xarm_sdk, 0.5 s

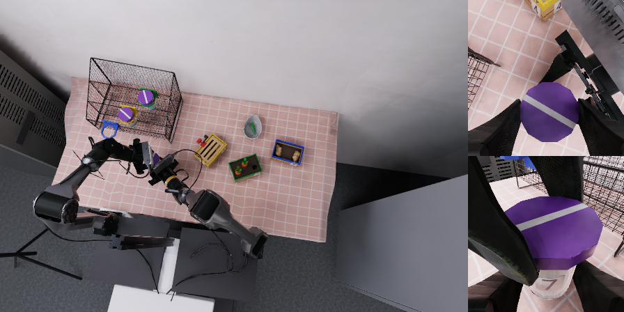R 267 162 58, 57 71 -42, 78 -63 1, 48. L 267 166 114, 15 -42 -89, -94 -34 1, 59. Camera -6 -209 1212, 29 4 -96, 14 -99 1
right.set_servo_cartesian([267.2, 161.9, 57.6, 179.2, -65.3, 51.8])
right.set_gripper_position(408)
left.set_servo_cartesian([267.4, 165.7, 114.5, 179.7, -26.6, -69.8])
left.set_gripper_position(500)

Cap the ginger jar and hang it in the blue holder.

right.set_servo_cartesian([267.1, 161.6, 58.6, 179.5, -65.2, 71.1])
right.set_gripper_position(23)
left.set_servo_cartesian([269.1, 166.9, 115.3, 180.2, -26.1, -89.5])
left.set_gripper_position(149)
